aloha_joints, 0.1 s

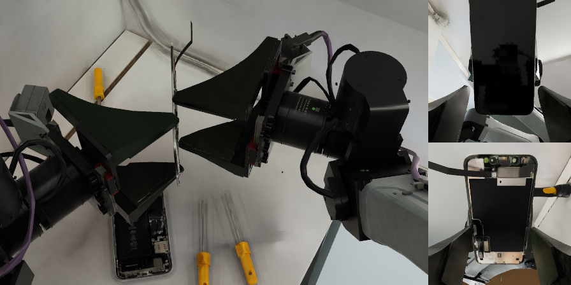R joints 0 65 18 46 -61 90, 245 -38 217, 49 87 -1, -2 0 -100, 74. L joints -19 50 13 36 36 -90, 213 -7 217, 57 -82 -1, 1 -1 100, 86. Camera -119 -5 710, 55 -9 -83, -16 -99 0
[-0.333, 0.866, 0.221, 0.636, 0.636, -1.565, 0.99, 0.003, 1.139, 0.312, 0.808, -1.058, 1.568, 0.85]

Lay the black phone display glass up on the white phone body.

[-0.333, 0.866, 0.221, 0.636, 0.634, -1.565, 0.97, 0.003, 1.139, 0.312, 0.808, -1.058, 1.568, 0.73]
